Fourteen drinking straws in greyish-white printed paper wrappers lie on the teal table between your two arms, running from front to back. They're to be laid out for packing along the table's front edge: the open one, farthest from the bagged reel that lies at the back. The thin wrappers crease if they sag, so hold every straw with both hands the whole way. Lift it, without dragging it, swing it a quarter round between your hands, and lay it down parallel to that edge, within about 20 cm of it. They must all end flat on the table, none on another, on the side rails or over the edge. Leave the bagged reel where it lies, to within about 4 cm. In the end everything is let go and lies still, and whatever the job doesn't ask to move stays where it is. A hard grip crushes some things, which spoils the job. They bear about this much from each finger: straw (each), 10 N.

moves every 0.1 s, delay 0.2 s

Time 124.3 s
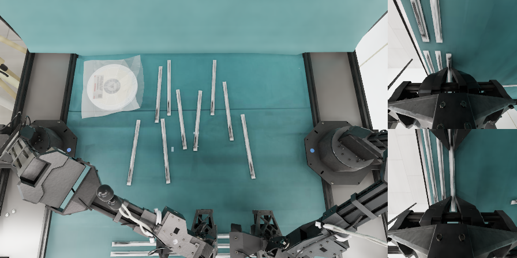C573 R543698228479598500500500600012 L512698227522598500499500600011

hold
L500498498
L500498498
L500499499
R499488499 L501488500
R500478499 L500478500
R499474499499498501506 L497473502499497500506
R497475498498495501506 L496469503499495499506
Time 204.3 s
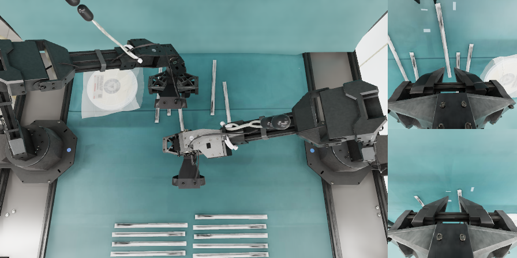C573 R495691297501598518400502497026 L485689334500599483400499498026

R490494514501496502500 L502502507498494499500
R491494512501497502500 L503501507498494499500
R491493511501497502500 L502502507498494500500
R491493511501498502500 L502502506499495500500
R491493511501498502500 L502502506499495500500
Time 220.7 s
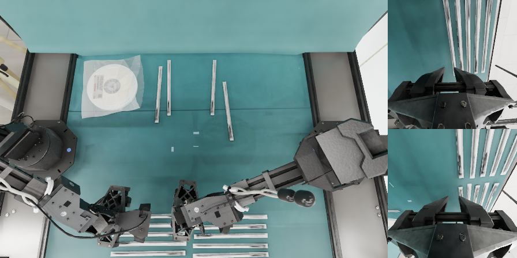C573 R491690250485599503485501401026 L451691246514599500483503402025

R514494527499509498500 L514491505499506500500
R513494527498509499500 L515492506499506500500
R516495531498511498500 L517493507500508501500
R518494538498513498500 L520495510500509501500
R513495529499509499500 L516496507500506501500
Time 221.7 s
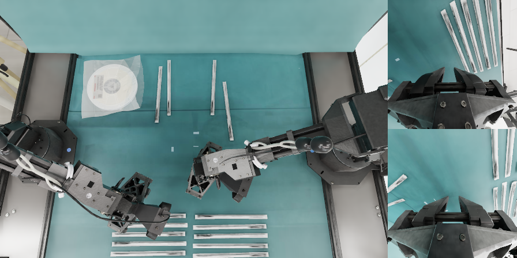C573 R506689277494600503456500410026 L461689254507600500454503411025

R514498532498510498500 L524494510501508501500
R516498540497512498500 L529494514501510501500
R511498532498510499500 L523495511501505500500
R510498531498510498500 L524495511501506500500
R512498532498510498500 L529494513501509500500
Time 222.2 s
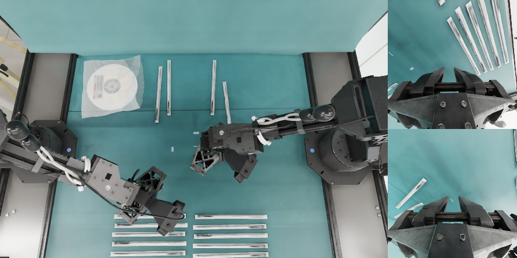C573 R511688290497600502444500417026 L468688259504600502444504417025

R515498540498512497500 L534494518502510500500
R511498531498509498500 L526494514501506500500
R511498531498510498500 L528493515501507499500
R511498532497511498500 L534493518502510500500
R512498540497514497500 L540493523503511500500
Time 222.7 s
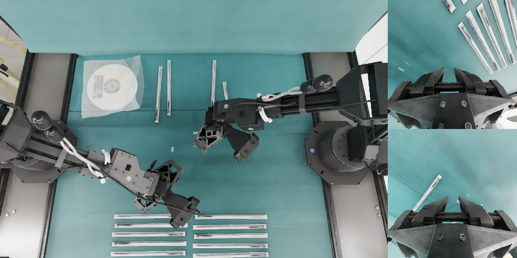C573 R515688304500600500432500427026 L478688265501600505432504427025

R510499530498510498500 L529494518502506499500
R506498527498510499500 L529493518501506499500
R505498527497510498500 L533492520502509499500
R506497534496513498500 L538492525502511499500
R505500527497510498500 L530491520502507498500
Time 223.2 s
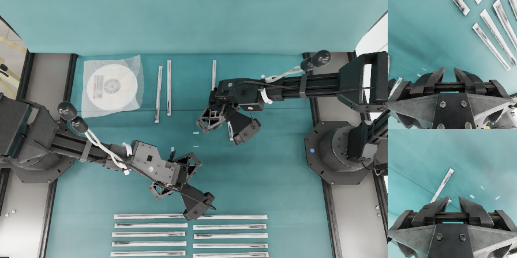C573 R519687315503600497422500438026 L489689273500600508422505438025

R505502524497509499500 L529492521502506498500
R504504522497510498500 L532492522502508499500
R506504527497512498500 L537493527502510499500
R504503522497510498500 L529492522502506498500
R504504520497510499500 L528492523502506497500
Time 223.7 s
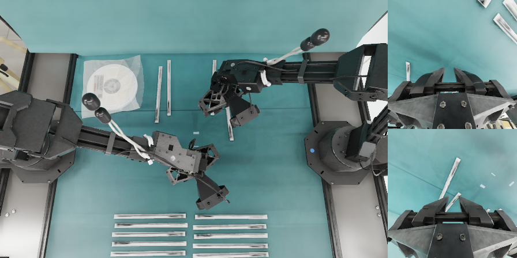C573 R522687327504600492413500452026 L502689283499599512412505453025

R504505520496511498500 L532492524502509497500
R505505523496513498500 L536493528503510498500
R504504518497510499500 L527491524502506498500
R503504516497510499500 L526491525502506497500
R504506515496511499500 L530491526502509497500
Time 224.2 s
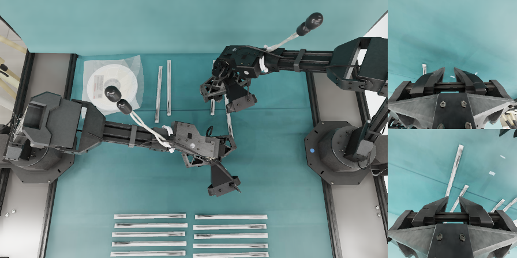C573 R524688335505599488407500464026 L512691292500599516407506465025

R505506518496513499500 L531492529503510497500
R504505516497510499500 L524491525502506497500
R503504512497509499500 L522489522502505496500
R502502509497508500500 L520487520502506496500
R503502508497508500500 L519487518502506496500
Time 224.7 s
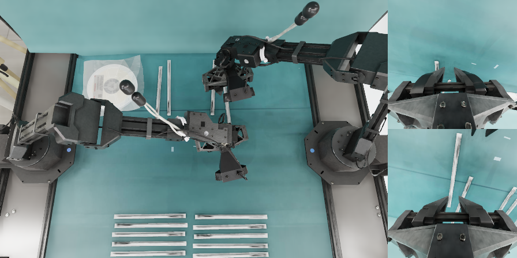C573 R526689340504599484403500477026 L521693302503598519403507478025

R503502508498507500500 L517487517502504497500
R502502507498506500500 L515486514501503497500
R500502506498505500500 L513486511501502497500
R501502506498505499500 L512485511501502496500
R501502506498505499500 L511486511501502496500
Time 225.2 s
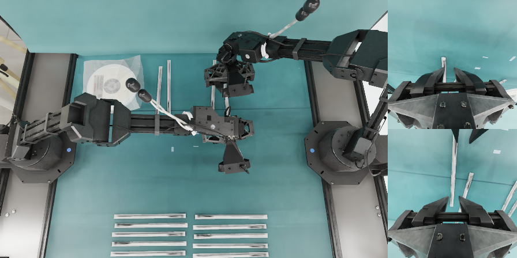C573 R527689342503598482401500486026 L526693307504598521401507487025

R502502506498504500500 L511485510500502496500
R502503505498504500500 L511485511501501496500
R501502505499503500500 L509485509500500496500
R501502503 L507485506500500497500
R500502502 L506484504500499497500
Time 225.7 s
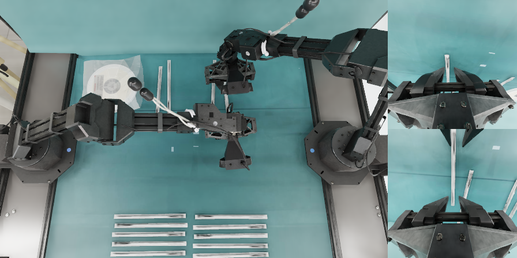C573 R527690344502598480400500490026 L529694310506597522401508492025

R500502503 L506485503500499497500
R500502503 L506485503500499496500
R500501503 L506484503500499496500
L505486503500499497500
L505485502500499497500
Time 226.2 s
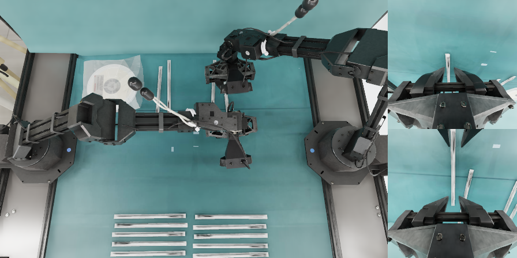C573 R527690344502598480400500491026 L529693311506597522401508492025

L503490501
L502492501
L502493500
L501494500
L501495499
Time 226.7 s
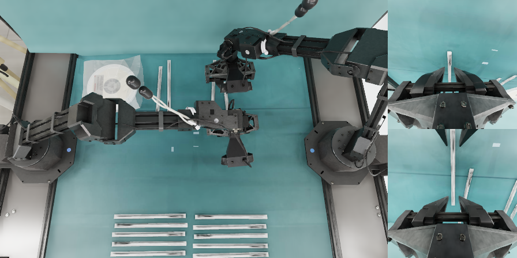C573 R527690344502598479400500492026 L530692312507597522401509491025

L501497499
hold
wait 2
R500507500 L500507501
R501512500 L500512502
R501512500 L499515503
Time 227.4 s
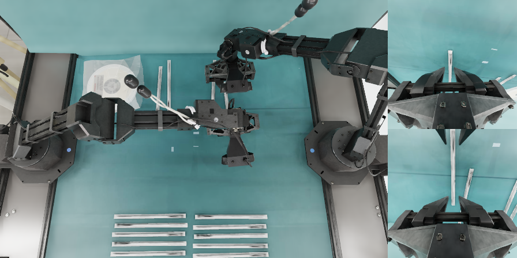C573 R527690344502598479400500492026 L531690312508597523401510491025

R502512500 L498518503
R503512498 L496521502
R503511497 L495522501
R502510498 L494525501500501503500
R502511498 L494527500500501504500
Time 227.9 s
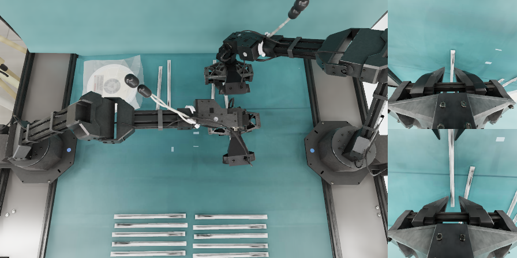C573 R527695345501598480400500493026 L532691312511597523401514491025

R503510498 L494525501500500504500
R503507498 L493524501500500504500
R503504497 L493524501500500504500
R503502497 L493523501500500504500
R503502497 L493521501500500504500
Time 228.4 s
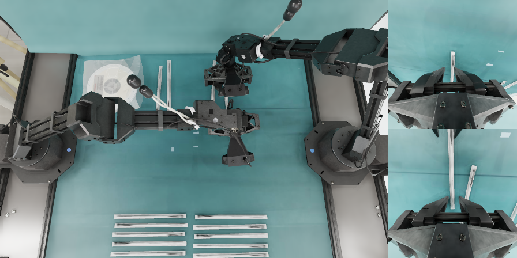C573 R527697345501598480400500493026 L532693312512597522401514492025

R503502498 L493520501500500504500
R503502498 L492521501500500505500
R501501498 L494516500500500504500
L496510501
L498506501
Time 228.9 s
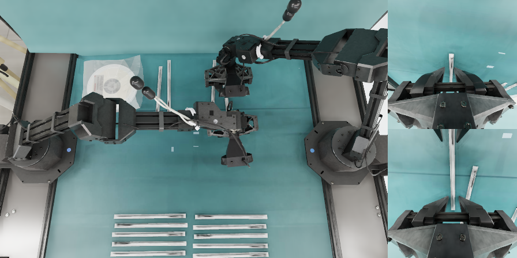C573 R527698345502598479400500492026 L531696312510597522401512492025

L499503500
L499502500
hold
hold
R500500500500501500481 L499501500500500500481
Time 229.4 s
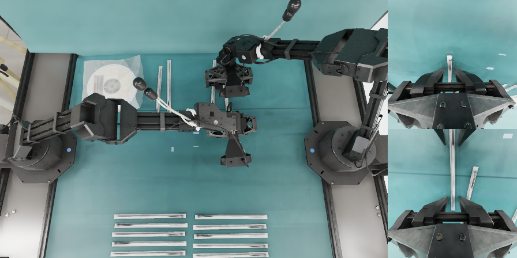C573 R527698345502598479400500492026 L531698312509597522401511492025

R500500500500501500481 L500500500500500500481
R500500499499501500491 L500500500500500500490
hold
hold
hold
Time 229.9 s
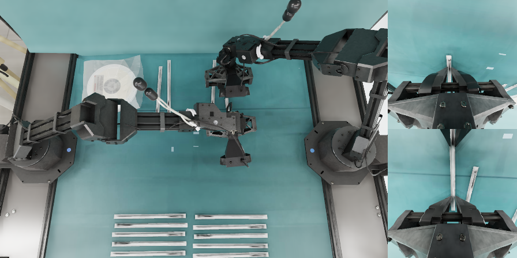C573 R527698345502598479400500493007 L531698313508597523401510492007

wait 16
R500486500 L500485500
R500470501 L501469499
R500472502 L501471501
R499482502 L503476502
R498491502 L504481501500500497500
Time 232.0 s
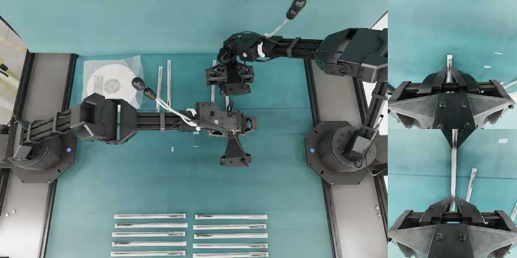C573 R528693344503597477400501493007 L529696312506597522401508491007

R499494502 L505481501500500496500
R498493502 L505482502500500496500
R498494503 L504485502500500497500
R499496502 L503490501
R499497502 L502495501
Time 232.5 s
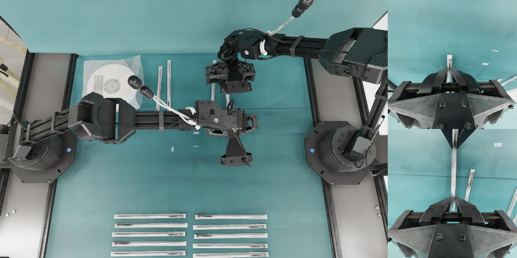C573 R528692344502597477400501493007 L530693312507597522401509491007

R498497501 L501497501
R498499501 L501498500
hold
hold
hold
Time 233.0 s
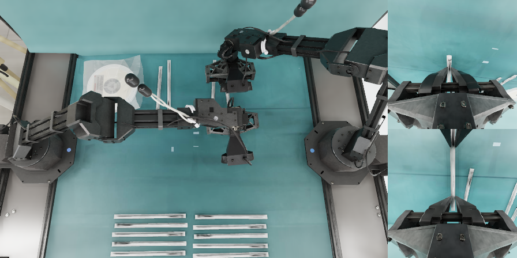C573 R528691344502598478400500493007 L530691313508597522401510491007

R502498495501504500500 L498499495500505500500
R504496491500507500500 L497497489500508500500
R509494480500513500500 L491495479500514500500
R511494470499518500500 L486496470500519501500
R513497461499520499500 L484499463500522501500
R513501457499520499500 L484503460500523501500
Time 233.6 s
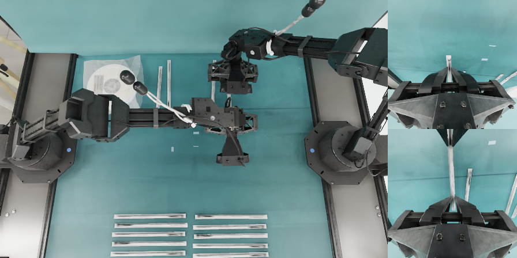C573 R530688341498598480400500509007 L529688309512597521401512505007

R512503455499519500500 L484506462500522502500
R512504454499519500500 L484506462500521502500
R510504466498513500500 L488507473500515502500
R509505466498512499500 L488507474500514502500
R510505462498515499500 L487508471501516502500
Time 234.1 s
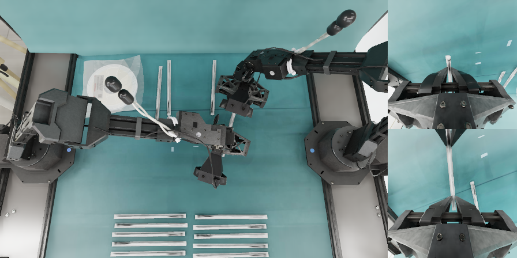C573 R534687324491598482408499538007 L524686294519597516407512536007

R510505465499512499500 L488507475501513501500
R508505461499512499500 L487508473500514502500
R510506460499514498500 L487508473500516502500
R510506463499512499500 L488508475500514502500
R509506461499512499500 L489508476501514502500
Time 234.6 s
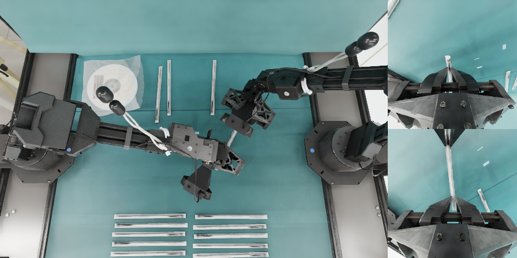C573 R536687312487598484417499556007 L521686284522597512416512553007

R509505459499514499500 L488508475501515502500
R508505463499512499500 L489509478501514502500
R508506462499511499500 L489509478500514502500
R508506460499513499500 L490509478501515502500
R507506468500509499500 L491509485501511502500
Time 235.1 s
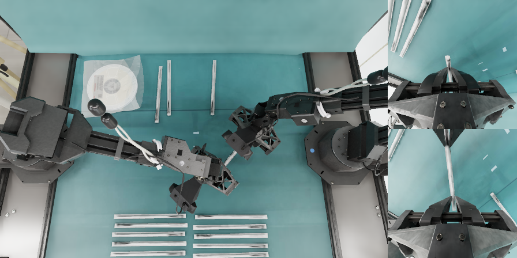C573 R539687297484598486432499573007 L518686273524597507431512571007

R506506467500509499500 L492509484501512502500
R506506465500512499500 L491509485501513502500
R506506460500513499500 L491509481501515501500
R505505459500513499500 L492508480500515501500
R504505461501513500500 L493508483500515501500
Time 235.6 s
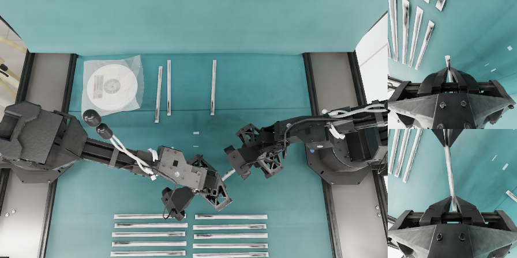C573 R541687280481598489452500588007 L515686262525597502450511586007

R504505463501513500500 L493508484501514502500
R502506463501512500500 L494510485501515502500
R501508463501513500500 L494512485501515502500
R499512463501514500500 L494516483501516501500
R499515464501513500500 L495520482501516502500
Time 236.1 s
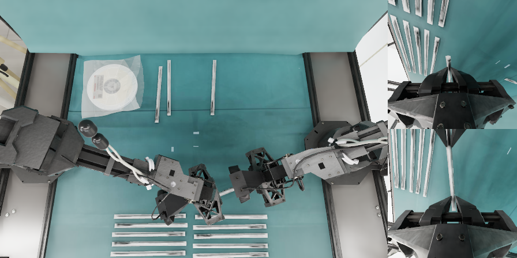C573 R543687264480598494476501597007 L514686254525597496472511595007

R498513477501507500500 L495520489500511502500
R498512480502507500500 L495523491500510503500
R497510481501509500500 L495524492501510504500
R497509480501509500500 L495525491501511504500
R497508485501506499500 L495524492501508504500
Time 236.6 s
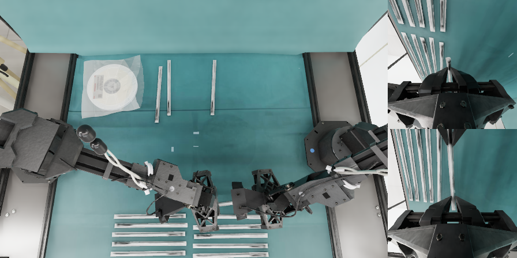C573 R544690251479598498494501600007 L513686248526596491492512599007

R498512492502503499500 L495527496501504504500
R498515498 L495529497501502504500
R498515500 L495531498501501504500
R499515501 L495531499502500504500
R499514501 L494531500502500504500
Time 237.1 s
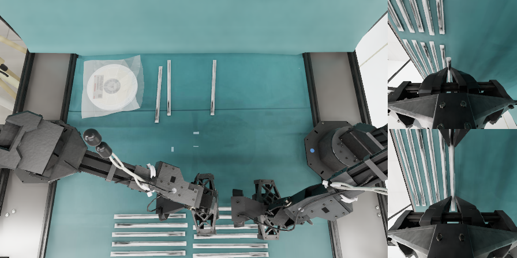C573 R544693247479598499501501600007 L514688247525596489499512599007

R499515502 L495530500501500504500
R500515503 L494529501501500504500
R500512504 L494527501501500504500
R501510505 L493525502502500504500
R502509505 L493524502502500504500
